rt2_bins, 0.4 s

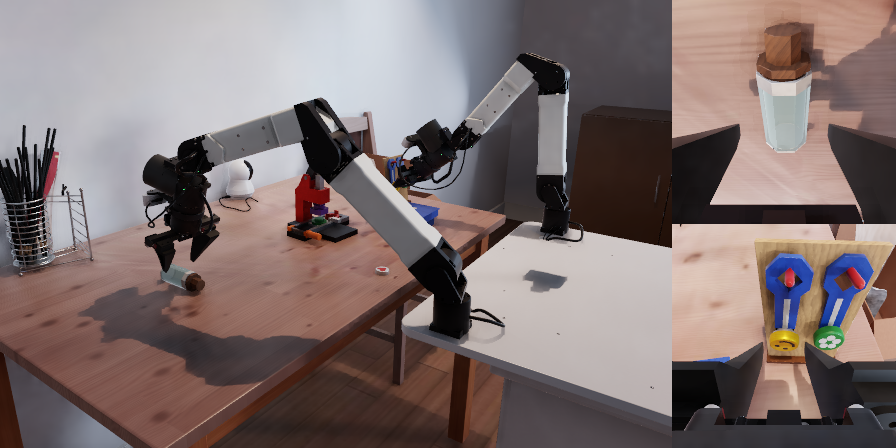R 424 -277 75, 77 -11 -63, -13 -99 1, 39. L 522 430 51, 33 -2 -94, 4 100 -1, 65. Camera -343 1109 502, 55 -77 -33, -81 -58 1

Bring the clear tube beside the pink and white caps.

0 128 128 128 128 128 128 143 128 129 115 128 128 126 62
